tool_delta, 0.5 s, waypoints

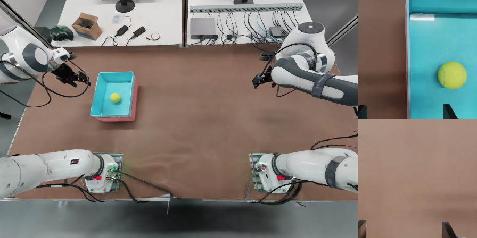R 460 678 426, 12 99 0, 99 -12 0, 84. L -578 703 462, 12 99 0, 99 -12 1, 85. Camera 939, -2 94 33, 100 2 0

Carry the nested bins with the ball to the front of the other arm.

R500500500500500500501 L501500502500499500499
